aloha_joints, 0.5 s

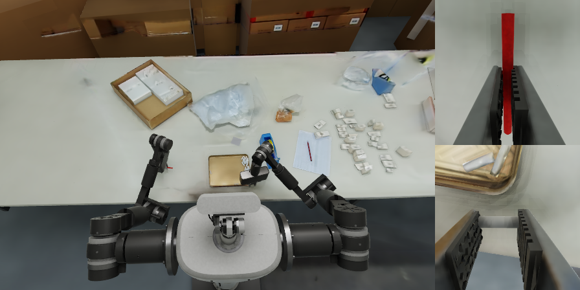R joints -58 81 50 -105 32 122 39, 384 -162 59, 0 0 -100, 20 -98 0, 25. L joints -113 -96 113 -100 -4 124 -106, 515 329 57, -1 0 -100, 98 -17 -1, 6. Camera -161 20 1320, 54 0 -84, -3 -100 -2
[-1.972, -1.680, 1.970, -1.752, -0.078, 2.170, -1.851, 0.07, -1.008, 1.421, 0.865, -1.838, 0.550, 2.134, 0.686, 0.31]

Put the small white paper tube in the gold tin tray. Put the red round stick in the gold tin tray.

[-1.974, -1.680, 1.971, -1.752, -0.078, 2.171, -1.852, 0.00, -0.959, 1.496, 0.857, -1.678, 0.509, 2.065, 0.494, 0.24]
